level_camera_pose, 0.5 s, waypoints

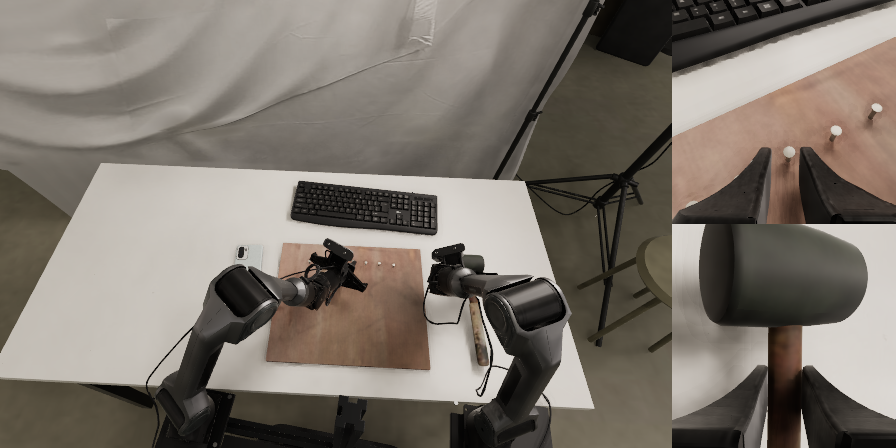R 357 897 419, 55 77 32, 83 -56 -7, 19. L 46 912 487, 44 60 67, 83 1 -56, 16. Camera 946, 1 83 56, 100 -1 0
R589724355555577532583444493019 L512728372544560567583501444016

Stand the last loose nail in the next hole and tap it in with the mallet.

R589729354555577531583444493000
